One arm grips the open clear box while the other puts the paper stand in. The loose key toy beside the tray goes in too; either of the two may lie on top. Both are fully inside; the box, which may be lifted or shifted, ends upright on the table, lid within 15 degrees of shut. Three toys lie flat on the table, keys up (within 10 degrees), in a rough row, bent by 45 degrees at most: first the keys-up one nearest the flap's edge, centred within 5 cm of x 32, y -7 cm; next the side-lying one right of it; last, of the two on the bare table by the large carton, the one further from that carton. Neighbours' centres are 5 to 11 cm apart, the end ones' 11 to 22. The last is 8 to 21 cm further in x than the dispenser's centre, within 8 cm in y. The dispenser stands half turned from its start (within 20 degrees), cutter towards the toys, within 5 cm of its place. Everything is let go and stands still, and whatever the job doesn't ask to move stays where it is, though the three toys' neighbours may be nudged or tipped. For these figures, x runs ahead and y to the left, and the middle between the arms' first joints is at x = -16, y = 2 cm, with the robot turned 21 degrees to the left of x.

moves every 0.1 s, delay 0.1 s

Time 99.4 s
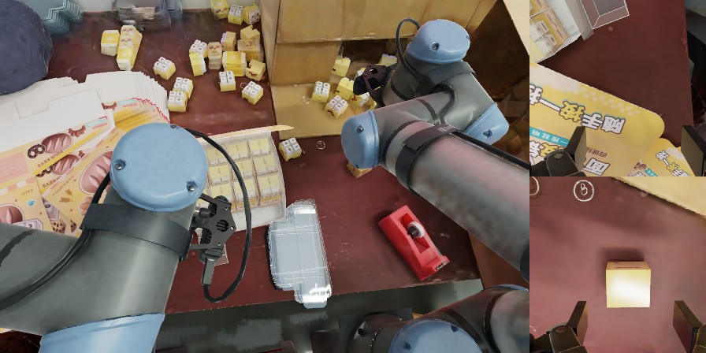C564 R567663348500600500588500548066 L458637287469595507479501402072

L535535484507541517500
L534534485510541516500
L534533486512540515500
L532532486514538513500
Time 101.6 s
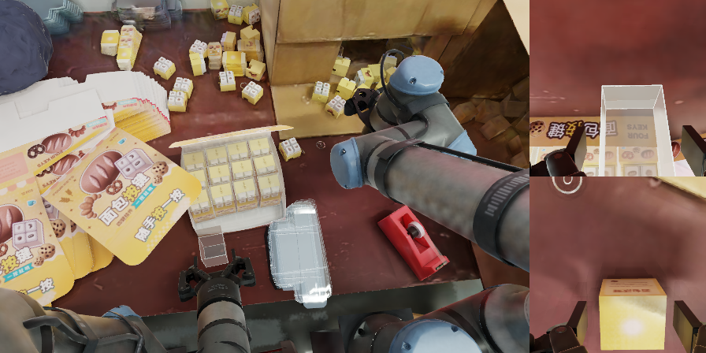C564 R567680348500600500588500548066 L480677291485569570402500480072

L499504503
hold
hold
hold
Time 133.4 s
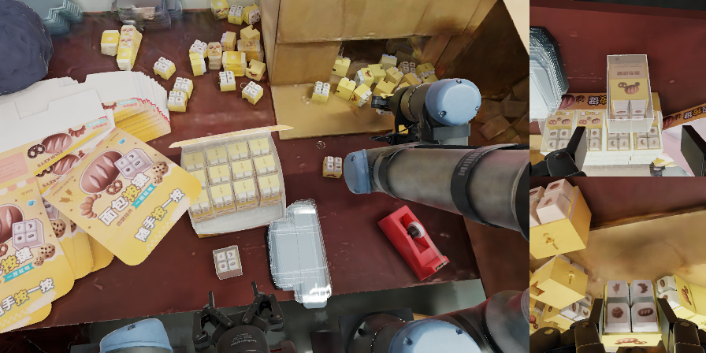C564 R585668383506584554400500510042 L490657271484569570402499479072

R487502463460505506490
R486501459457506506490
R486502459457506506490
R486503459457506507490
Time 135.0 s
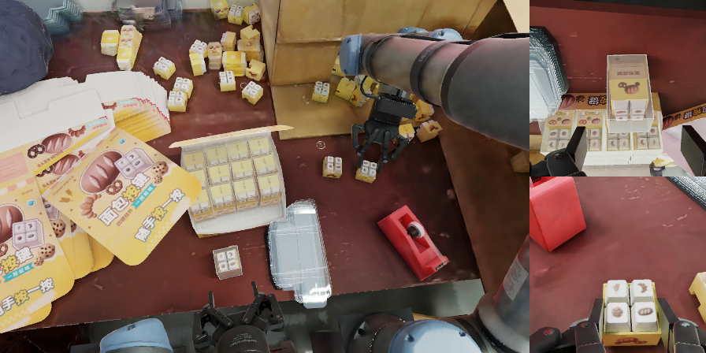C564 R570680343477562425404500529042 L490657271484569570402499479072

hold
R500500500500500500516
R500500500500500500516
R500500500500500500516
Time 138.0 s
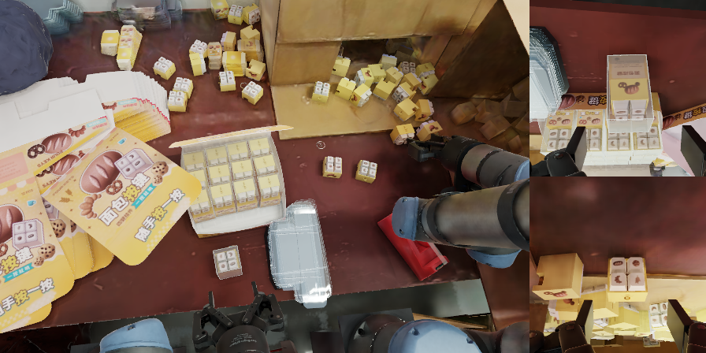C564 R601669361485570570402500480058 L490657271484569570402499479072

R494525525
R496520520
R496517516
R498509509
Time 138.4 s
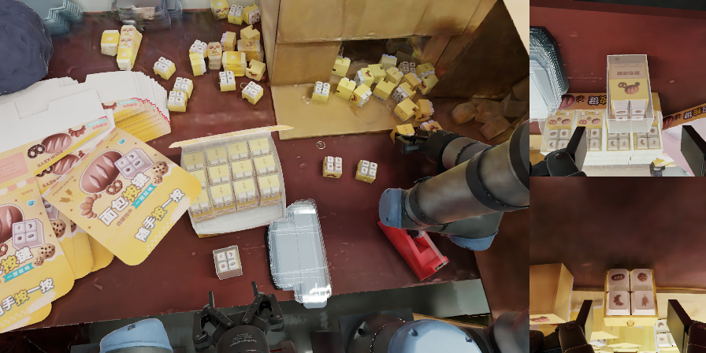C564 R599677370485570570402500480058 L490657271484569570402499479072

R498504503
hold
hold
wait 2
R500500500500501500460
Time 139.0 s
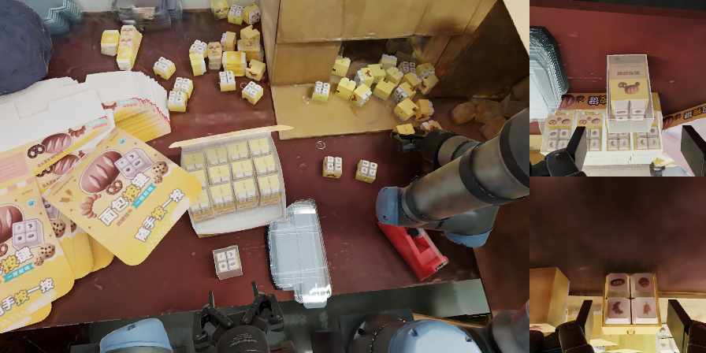C564 R598679371485570570402500480058 L490657271484569570402499479072

R500500500500501500460
R500500500500500500460
R500500500500499500460
R500500500500500500460
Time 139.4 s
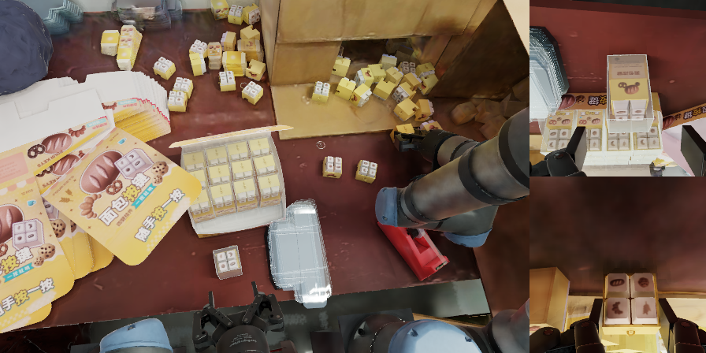C564 R598679371486570570402500480042 L490657271484569570402499479072

R501500500500500500460
R501488497
R501477495
R502466492
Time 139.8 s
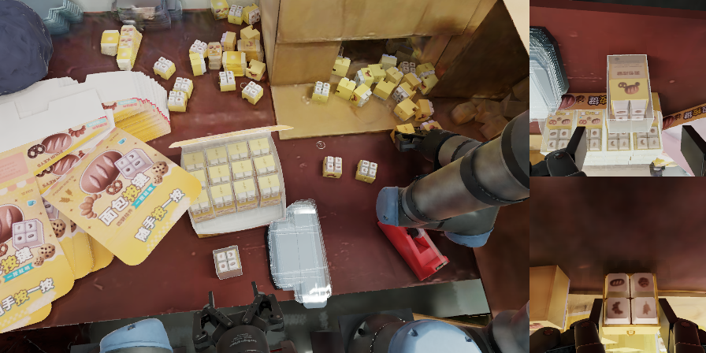C564 R598676371485570570402500480042 L490657271484569570402499479072

R502465492
R502476494
R501490498
hold
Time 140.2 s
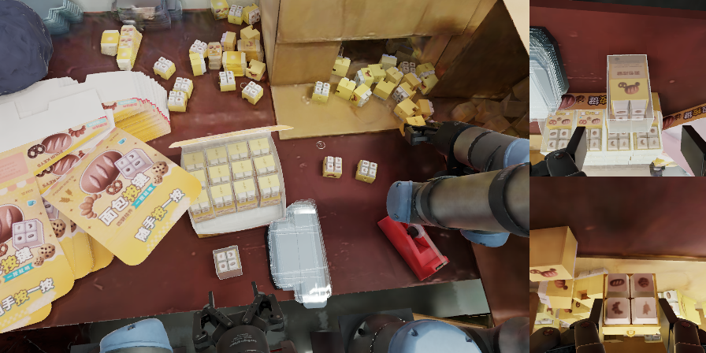C564 R599666368485570570402500480042 L490657271484569570402499479072

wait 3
R498502493489504498490
R497504486477508496490
R494503479465511495490
R494504477461511495490
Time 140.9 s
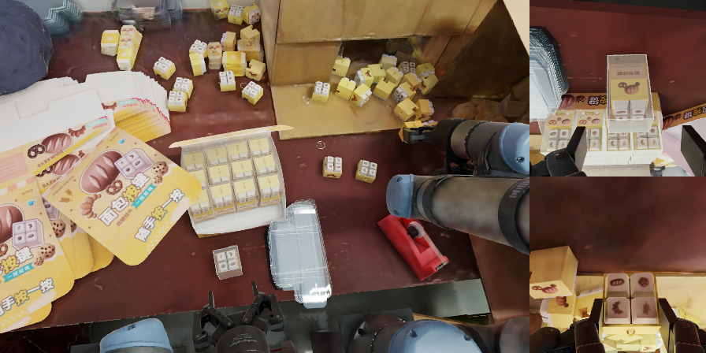C564 R598668365492582557401500486042 L490657271484569570402499479072

R492504474458510496490
R491504472457508497490
R491503472457508499490
R492503473457507500490
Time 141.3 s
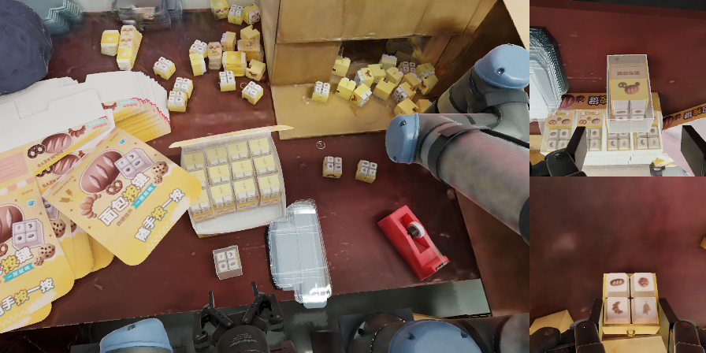C564 R595670355500600507400500498042 L490657271484569570402499479072

R493502476456507501490
R493501478456507502490
R495503481459507503490
R495506482462506503490
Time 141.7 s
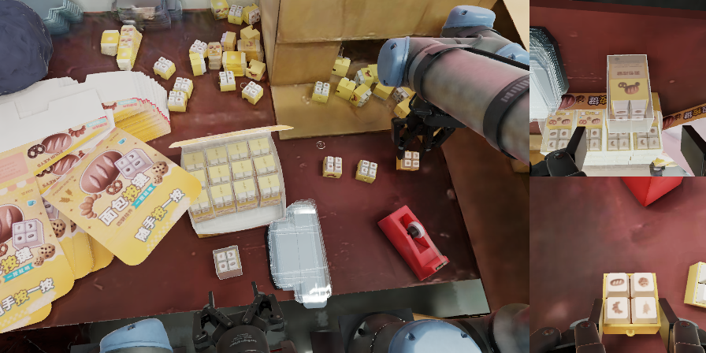C564 R593670346496588453400500507042 L490657271484569570402499479072

R498517489477504502490
R499525495490502501490
R501524499
R500519499
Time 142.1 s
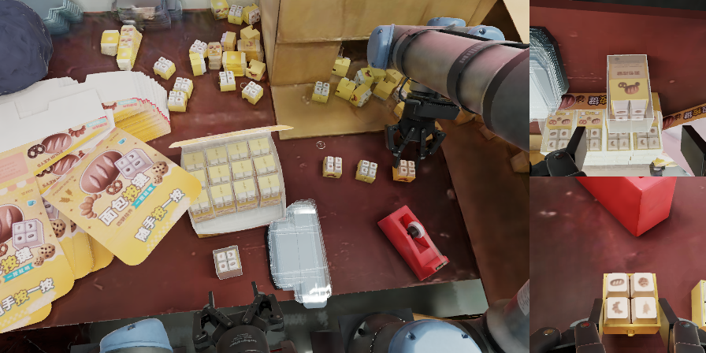C564 R592677343492573432401500512042 L490657271484569570402499479072

R500510499
R500505499
hold
hold
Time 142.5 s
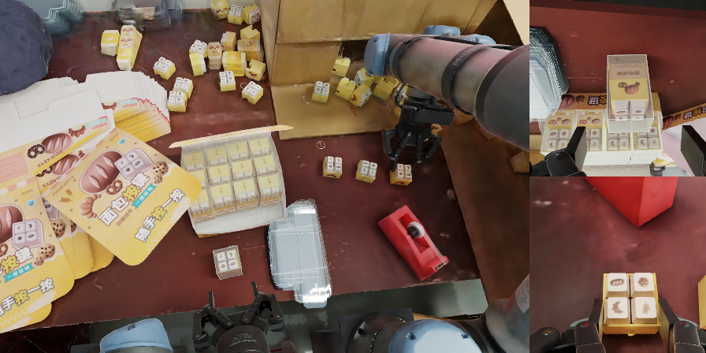C564 R592680343492573432401500512042 L490657271484569570402499479072

R500500500500500500516
R500500500500500500516
R500499500500500500516
R500499500500500500509
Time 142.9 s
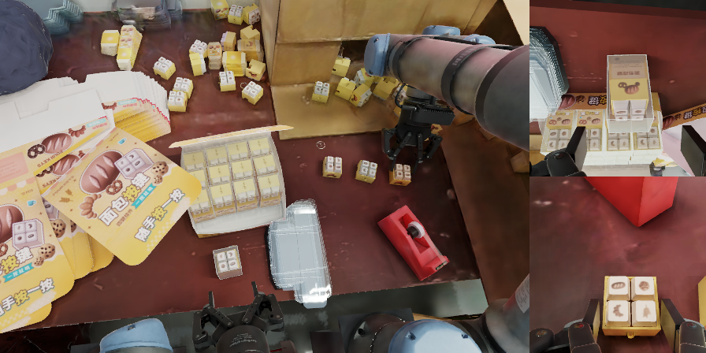C564 R592680343492573432401500512054 L490657271484569570402499479072

R500484504
R501469508
R500460492508493499500
R499463472517486499500
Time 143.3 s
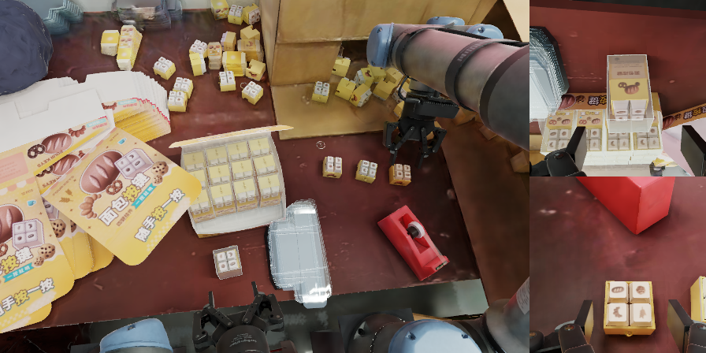C564 R592674344492573432401500512058 L490657271484569570402499479072

R496470449525478500500
R496475443528476502500
R495480437529475504500
R495479438530476506500
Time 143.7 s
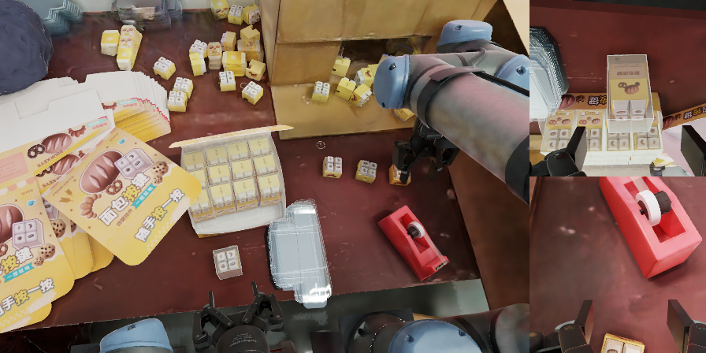C564 R591664326506590457401500486058 L490657271484569570402499479072

R494481442527477508500
R495482445525478509500
R496486458519483508500
R496489468514487507500
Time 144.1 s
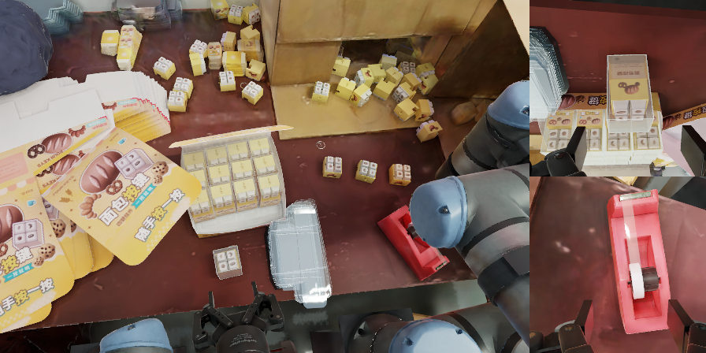C564 R589657305504599491409500458058 L490657271484569570402499479072

R498494485507494503500
R499497493503497501500
hold
hold
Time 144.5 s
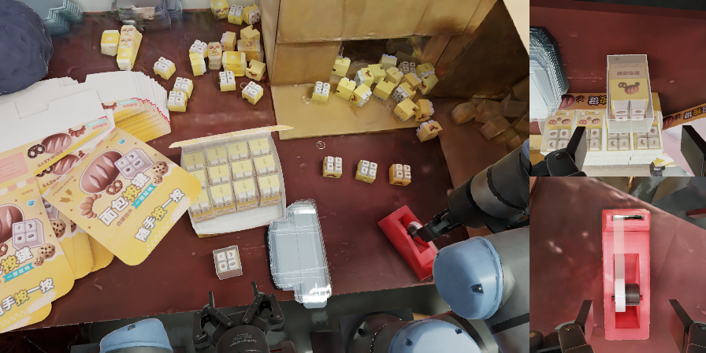C564 R588655299500600500413500451058 L490657271484569570402499479072

hold
hold
R500515500500500500526
R500530499500499500526
R500542498500499500524
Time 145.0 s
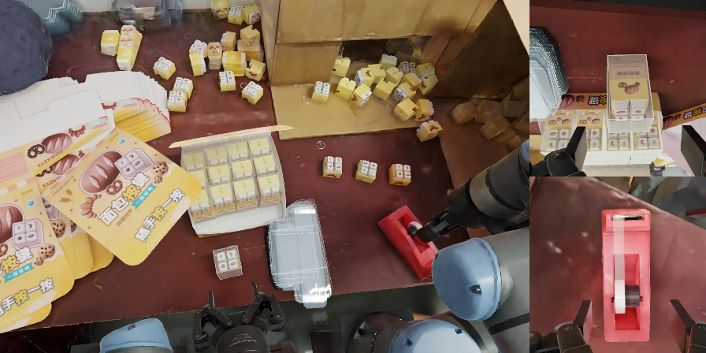C564 R588657299500600500413500451067 L490657271484569570402499479072

R500542498500499500511
R500537499
R500532500
R500524500
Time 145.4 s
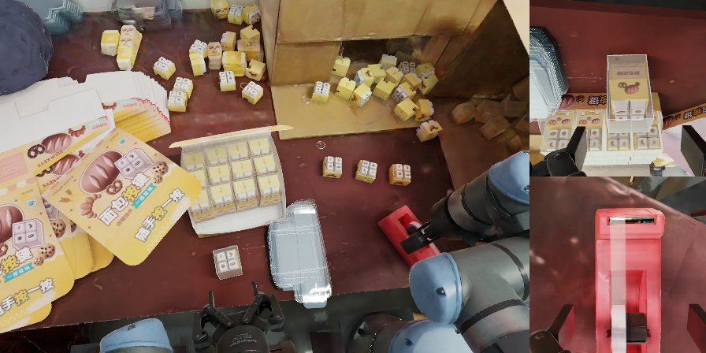C564 R588672298500600500414500450084 L490657271484569570402499479072

R500521500
R500512500
R500506500
hold
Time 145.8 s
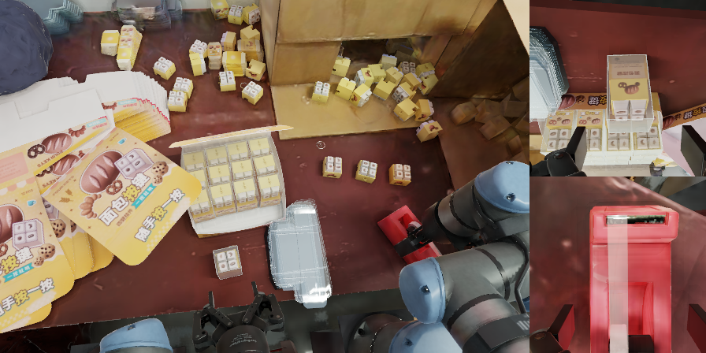C564 R588678298500600500414500450084 L490657271484569570402499479072

hold
R501500499500500500460
R500500499500500500460
R500500500500500500460
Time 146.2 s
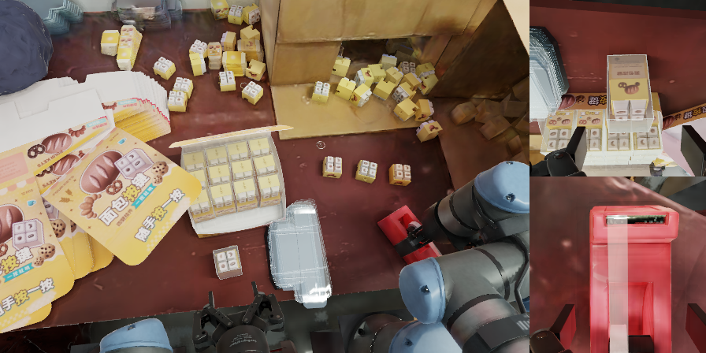C564 R588678298500600500414500450074 L490657271484569570402499479072

R500500500500500500460
R501499500500500500460
R500499500500500500460
R500499500500500500460
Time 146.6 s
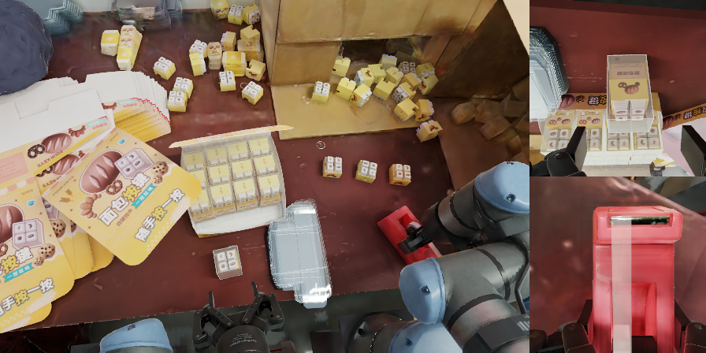C564 R589678298500600500414500449055 L490657271484569570402499479072

hold
R500493501
R500488501
R500489501
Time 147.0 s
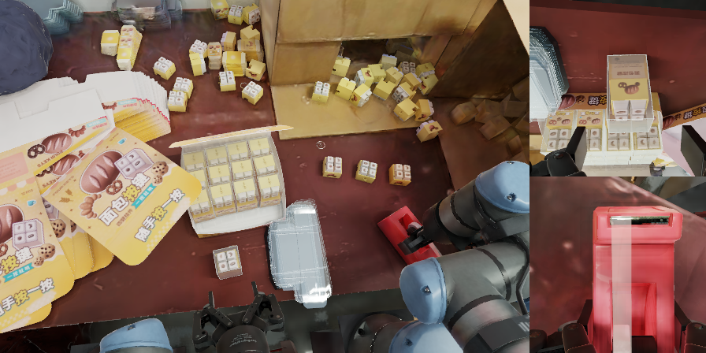C564 R589677298500600500414500449055 L490657271484569570402499479072

R500495500
hold
hold
hold
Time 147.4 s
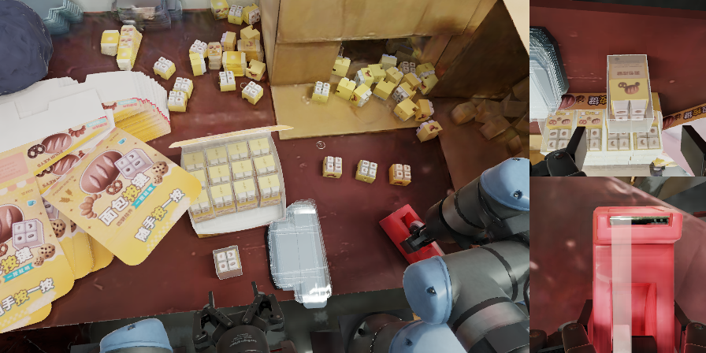C564 R589675298500600500414500449055 L490657271484569570402499479072

hold
R501500501500515500490
R501500501500529500490
R502500501500544500490
R502499501500547500490
R503500500500551500490
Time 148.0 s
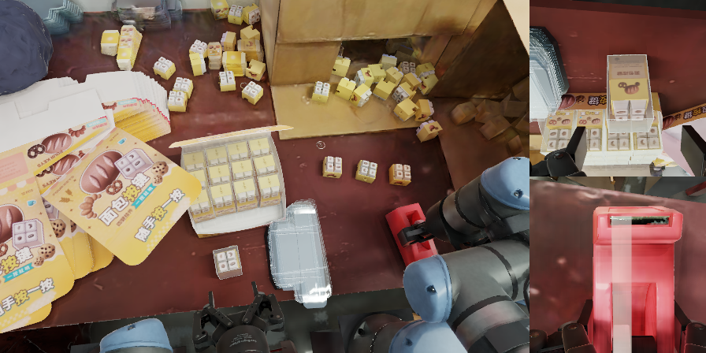C564 R589675299501600500401501485055 L490657271484569570402499479072

R502500500500551500490
R502501499500551500490
R502500499500551500490
R502500498500551500490
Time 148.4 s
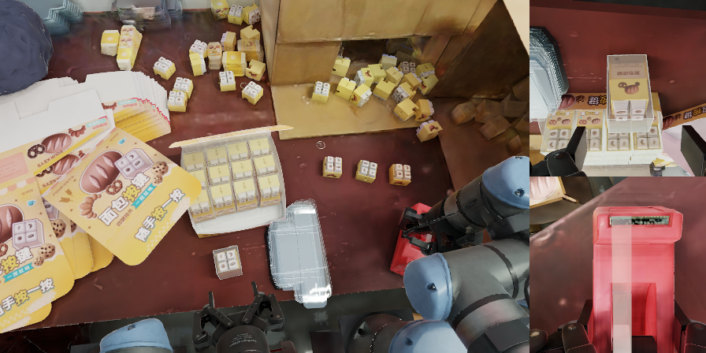C564 R590675299501600500412500548055 L490657271484569570402499479072

R501500498500551500490
R501500498500551500490
R501501498500551500490
R501501497500551500490
